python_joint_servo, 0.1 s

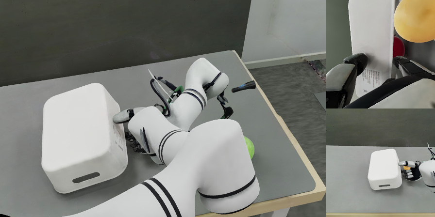R joints 54 -83 -17 67 -21 -101 45, 424 114 75, 15 99 0, 1 0 -100, 45, tips 23 34 157, 20 104 165, 3 66 88, -17 69 82, -37 70 77. Camera -287 144 861, 69 -15 -71, -21 -98 0
arm.servo_j([0.948, -1.449, -0.295, 1.161, -0.373, -1.758, 0.786])
arm.gripper.move(0.045)
arm.move_thumb(0.023, 0.034, 0.157)
arm.move_index(0.020, 0.104, 0.165)
arm.move_middle(0.003, 0.066, 0.088)
arm.move_ring(-0.017, 0.069, 0.082)
arm.move_little(-0.037, 0.070, 0.077)

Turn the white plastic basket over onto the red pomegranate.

arm.servo_j([0.952, -1.496, -0.402, 1.226, -0.477, -1.748, 0.820])
arm.gripper.move(0.068)
arm.move_thumb(0.024, 0.028, 0.157)
arm.move_index(0.021, 0.110, 0.165)
